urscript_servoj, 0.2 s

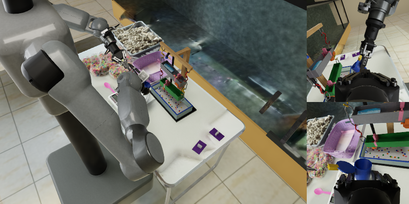R joints -39 42 -36 118 89 -18 43, 392 -7 198, 48 45 -75, 29 -89 -35, 45. L joints 38 -25 25 -103 -23 -10 39, 358 83 273, 13 -87 -47, -97 -2 -23, 0. Camera -15 -706 1059, 35 53 -77, 83 -55 0
servoj([-0.6849, 0.7383, -0.6286, 2.0561, 1.5597, -0.3090, 0.7435]) # right
rq_move(127) # right
servoj([0.6643, -0.4393, 0.4395, -1.8048, -0.4057, -0.1774, 0.6864]) # left
rq_move(255) # left

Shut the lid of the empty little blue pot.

servoj([-0.6684, 0.7458, -0.6473, 2.0513, 1.5489, -0.3454, 0.7533]) # right
rq_move(255) # right
servoj([0.6416, -0.4274, 0.4383, -1.8159, -0.3996, -0.1830, 0.7310]) # left
